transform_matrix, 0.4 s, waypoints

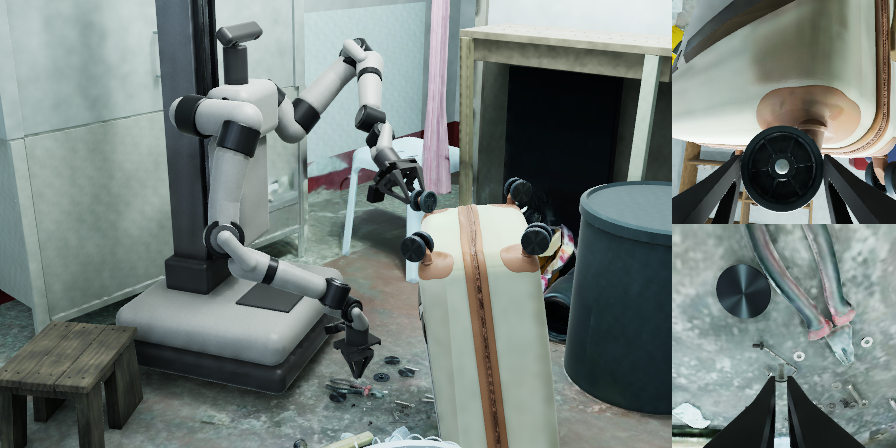R 350 -128 80, 1 0 -100, 54 84 1, 7. L 460 -56 525, 70 -42 -58, 47 88 -8, 50. Camera 881 -1712 1081, -33 88 -34, 94 35 0
right matrix: -0.841 0.540 0.013 0.350 0.541 0.841 -0.001 -0.128 -0.011 0.007 -1.000 0.080; gripper: 0.007
left matrix: -0.540 0.467 0.700 0.460 0.215 0.881 -0.422 -0.056 -0.813 -0.078 -0.576 0.525; gripper: 0.050

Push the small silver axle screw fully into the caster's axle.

right matrix: -0.826 0.563 0.007 0.349 0.563 0.826 -0.005 -0.129 -0.009 0.000 -1.000 0.103; gripper: 0.003
left matrix: -0.512 0.518 0.685 0.460 0.273 0.855 -0.442 -0.053 -0.814 -0.039 -0.579 0.524; gripper: 0.046
